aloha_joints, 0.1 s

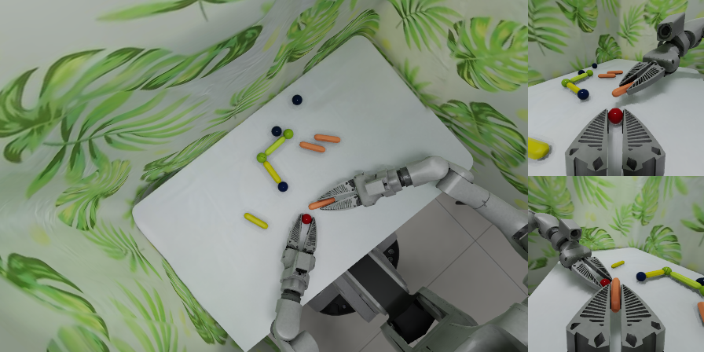R joints -96 -31 3 -121 12 -15 56, 390 -37 56, 37 85 -36, 91 -41 -1, 22. L joints 102 24 -3 -131 1 26 -51, 382 38 25, 46 -75 -48, -85 -52 -1, 33. Camera 520 95 1160, 5 -5 -100, -68 -74 0
[1.786, 0.418, -0.045, -2.293, 0.009, 0.460, -0.889, 0.28, -1.679, -0.539, 0.056, -2.114, 0.210, -0.269, 0.980, 0.18]

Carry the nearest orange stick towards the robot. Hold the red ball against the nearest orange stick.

[1.786, 0.418, -0.044, -2.293, 0.010, 0.460, -0.888, 0.19, -1.537, -0.599, 0.011, -1.956, 0.240, -0.169, 1.139, 0.10]
